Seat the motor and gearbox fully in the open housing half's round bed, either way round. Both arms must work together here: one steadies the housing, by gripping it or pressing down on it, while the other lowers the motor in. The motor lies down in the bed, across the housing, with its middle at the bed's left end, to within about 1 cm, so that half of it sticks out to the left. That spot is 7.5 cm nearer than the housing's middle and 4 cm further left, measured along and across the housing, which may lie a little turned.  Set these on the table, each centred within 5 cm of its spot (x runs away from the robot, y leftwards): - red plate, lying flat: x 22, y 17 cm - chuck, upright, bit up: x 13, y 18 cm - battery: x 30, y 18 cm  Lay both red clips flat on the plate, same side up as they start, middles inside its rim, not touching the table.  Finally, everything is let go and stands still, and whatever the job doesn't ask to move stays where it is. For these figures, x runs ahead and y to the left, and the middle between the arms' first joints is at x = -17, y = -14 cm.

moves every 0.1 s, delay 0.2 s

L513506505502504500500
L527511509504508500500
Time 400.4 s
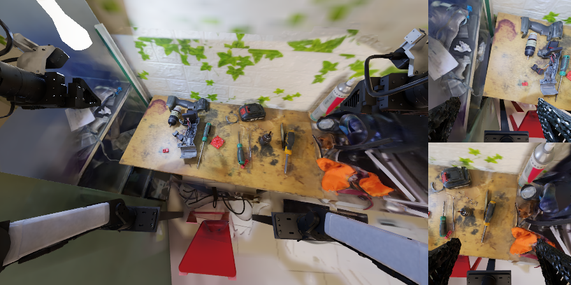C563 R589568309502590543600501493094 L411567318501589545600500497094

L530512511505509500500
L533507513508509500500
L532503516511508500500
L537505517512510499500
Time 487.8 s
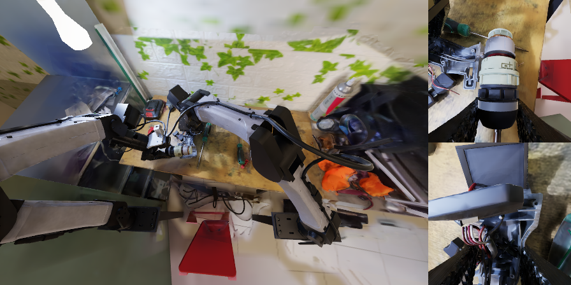C563 R469634338476593526596526496047 L454628305564576502506497400043

R501503500 L499514508
R501502500 L499515507
R501502500 L499516506
R501503500 L499516506
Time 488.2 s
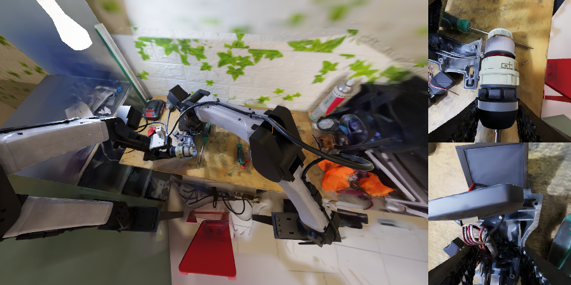C563 R469634338476593526596526496047 L454630306564576503506499400043

R501503500 L499516505
R501503500 L499514504
R501502500 L498512503
R501503500 L498510503
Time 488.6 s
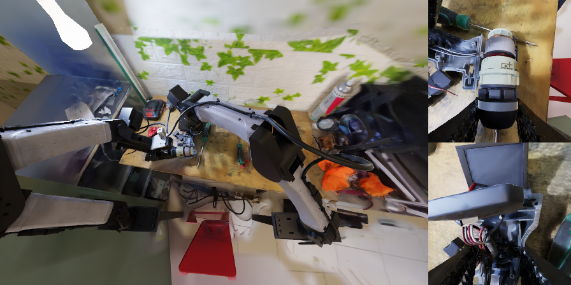C563 R469634338476593526596526496047 L454633307565576504506500400043

R501503500 L498510502
R501503500 L498510501
R501503500 L498509501
R501502500 L498507500
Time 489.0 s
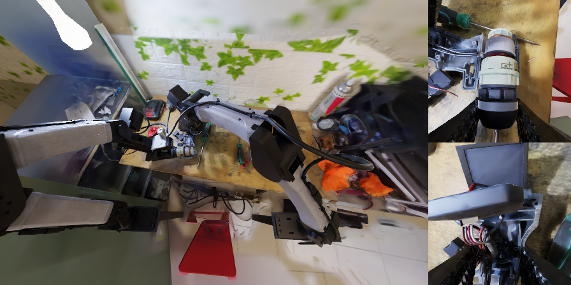C563 R469634338476593526596526496047 L454633307565576504506500400043

R501503500 L499504501
R501503500 L499502501
R501503500 L499502500
R501502500 L499502499
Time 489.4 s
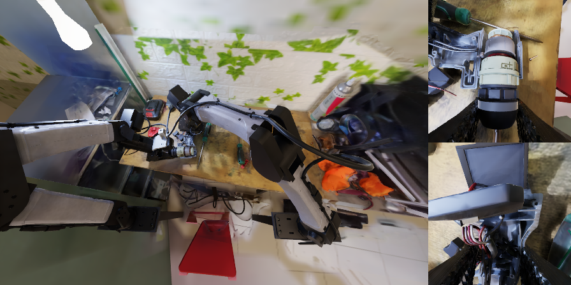C563 R469634338476593526596526496047 L454635307565576504507500400043

R501502500 L499502499
R501503500
R501503500
R501503500
R501502500
R501502500
R501503500
R501503500500500500531 L499501499500501501518
R501503500500500500531 L499501499500501501518
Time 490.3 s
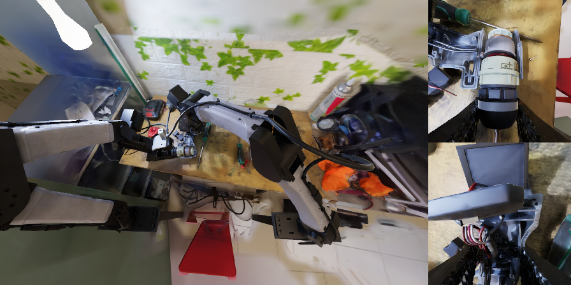C563 R469634338475593526596526497047 L454635307565576504506500400043

R500501500500500500521 L499501500500500501517
R497494503
R497493503
R497493503
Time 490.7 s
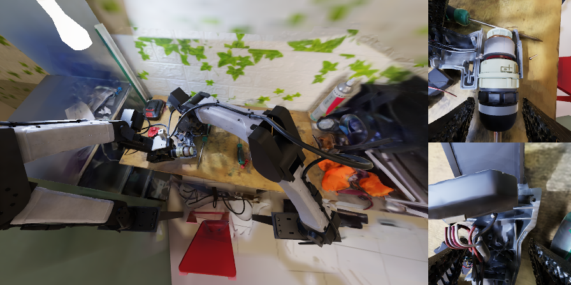C563 R470636337477594525597525496076 L454635308565576504505501400060

R501480499
R505466494
R505465494
R509453490
R512441486
R515432483
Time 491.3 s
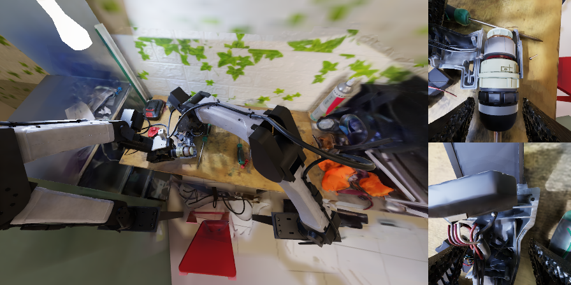C563 R471634336477594525597525496076 L454635308565576504505501400060

R514441484
R521446483501501499500
R528451482501501497500
R535451480501501496500
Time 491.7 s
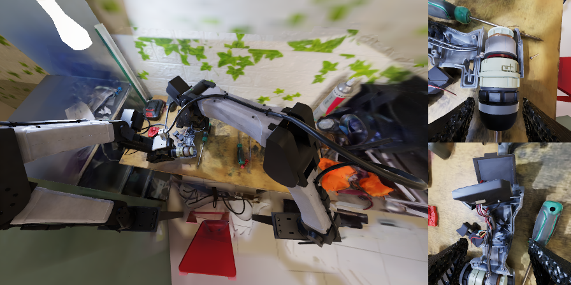C563 R473621334475593527596527497076 L454635308565576504506500400060

R532460483501501496500
R540466486501502495494
R547472487502502494494
R555475485501502492500
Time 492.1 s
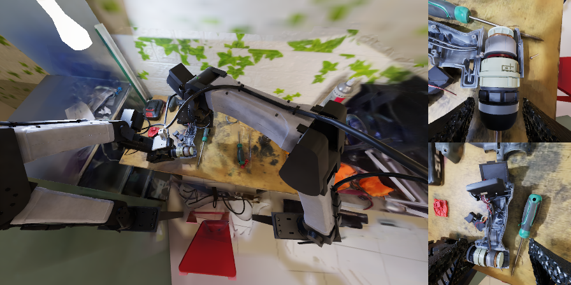C563 R478610331474592528596528497074 L454635308565576504506500400060

R545475488502502494500
R543472489504501495500 L501490500
R546474487504501494500 L501481500
R552476486503501493500 L501471500
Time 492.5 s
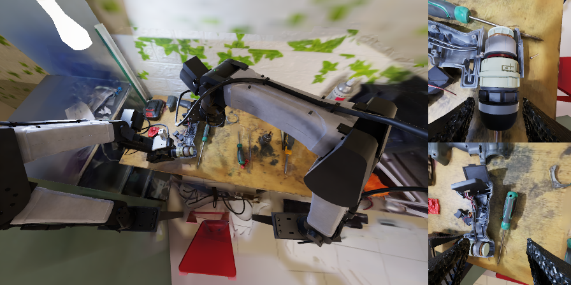C563 R490606329478593528597524495071 L454635308565576504506500400060

R543477490503501495500 L500473500
R544477489503501494500 L502468498498502502500
R547479486503501494500 L504464494496504504500
R554479483502501493500 L505457493496505506500
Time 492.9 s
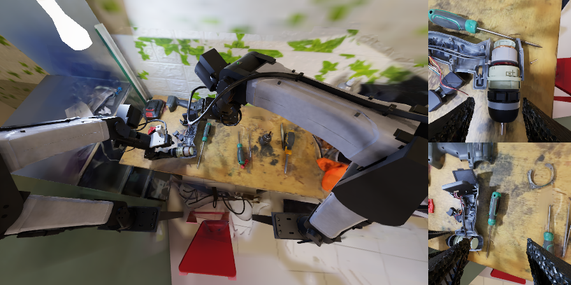C563 R500601327480593531597523495071 L454629309564576507506504400060

R545480486502501494500 L505465491497504505500
R544478486503501494500 L514476485496506507500
R546481484502500493500 L523485481494508510500
R553483481501500492500 L533485483495510512500
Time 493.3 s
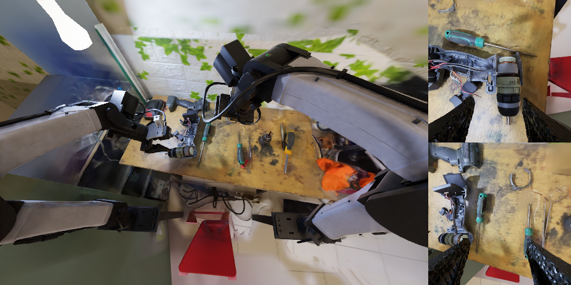C563 R511596326482593533598521495071 L456618310561579505502505400060

R545484484501501493500 L524486490497506510500
R544482483502500493500 L522494492497504511492
R546483481501500493500 L523503491496504513492
R552484479501500492500 L531505491497506514500
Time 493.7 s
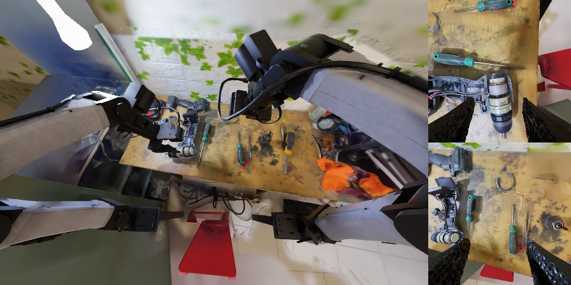C563 R523592324484592535598519494071 L467614307555584499490506401056

R544486482500500493500 L524503493497505511500
R542485480500499493500 L523503495498504512500
R543486479500499493500 L525503495499505513500
R550485478500500493500 L532504494500507514500
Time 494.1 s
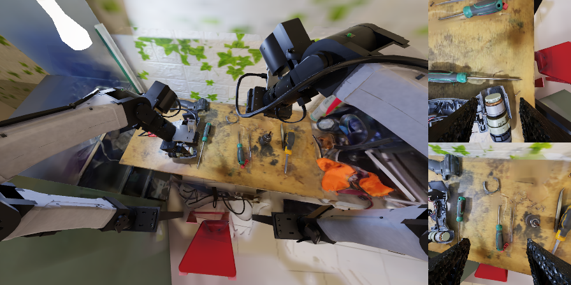C563 R534587323487592537599516494071 L477615305546589494481504402052

R541487479500500494500 L524504492500506511500
R538486478500499494500 L521504494500505512500
R539488477499498494500 L522504494501505514500
R545487476498498494500 L531504495502507515500
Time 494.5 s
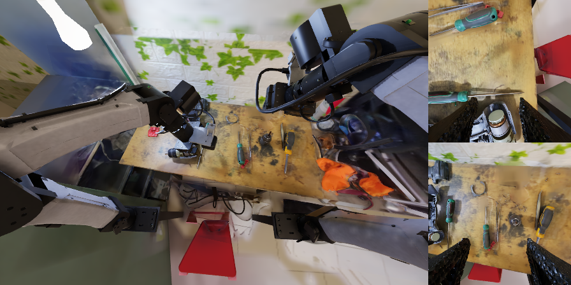C563 R546583321491591540599513492071 L487615302537592492472503404052

R537489477498498495500 L524505492501506512500
R533488476499497496500 L520506492501506513500
R533486476499497497500 L520506494502506514500
R539482476500497497500 L528505495503508515500
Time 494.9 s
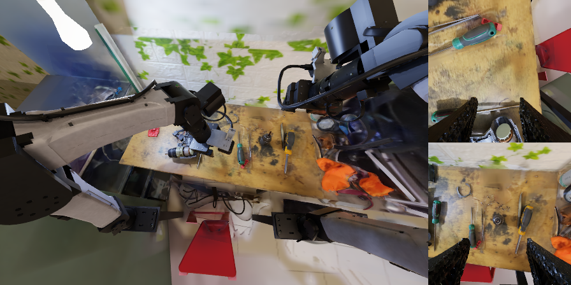C563 R559580320497591540599507491071 L498616301528596493464504407052

R530484478500497497500 L521506492502507513500
R527481478501496497500 L519507490502507514500
R528479479501496498500 L518507492503507515500
R535476478502497498500 L526507494505508516500
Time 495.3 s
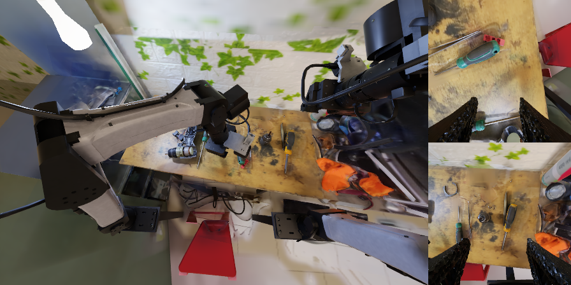C563 R571578317500592540599504490071 L509616300520598495456504410052

R525479480502496498500 L517508491503507514500
R520481479502495498500 L514512489503507516500
R517482480501494499500 L511515491504507517500
R519481481502496499500 L515516495505507516500
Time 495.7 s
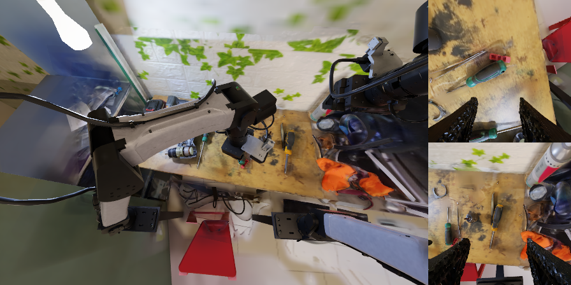C563 R582574315503591541599502489071 L520617299513599499448506415052

R515483482502496499500 L510517491504507516500
R504489485501495500500 L499519491502506515500
R497492487500496500500 L491519494502504513500
R493493488500497501500 L487520496501503512500
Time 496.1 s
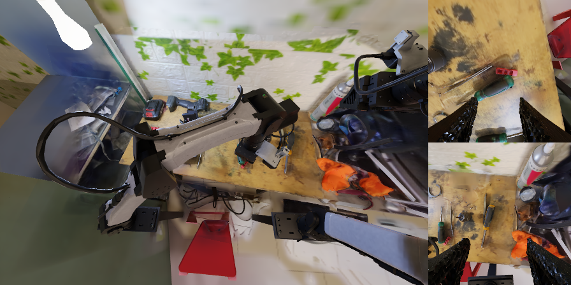C563 R590570313504590543599500490071 L530620298506600504442507419052

R493493489 L490520498501503510500
R493493489 L491522497501503510500
R493493490 L493523496501504510500
R494493491 L494522495501504509500
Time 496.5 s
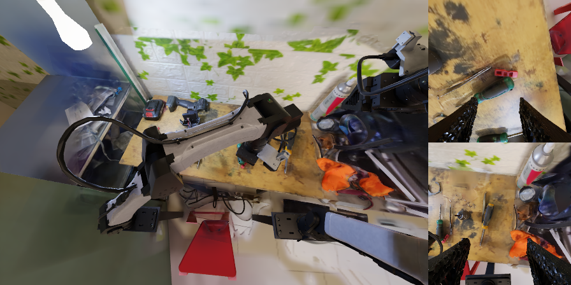C563 R590570312503591542600500492071 L529623298503600505441506419052

R496494493 L495522495501505509500
R498496495 L495519496501504508500
R499498498 L495517497501504507500
L495514498500504506500
